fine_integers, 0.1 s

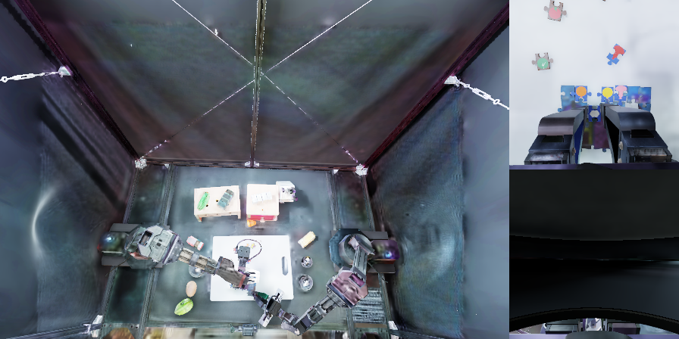R -189 -23 20, 53 78 -34, -83 56 -1, 0. L -115 36 29, 15 -2 -99, -9 -100 1, 11. Camera -205 19 1252, 44 -2 -90, 2 -100 4
-18879,-2321,2024,-9353,17406,6409,0,-11505,3579,2856,31152,-1412,2361,1138

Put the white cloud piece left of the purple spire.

-18770,-2532,1615,-9383,17514,6307,0,-11416,3715,2596,31246,-1410,2401,1006
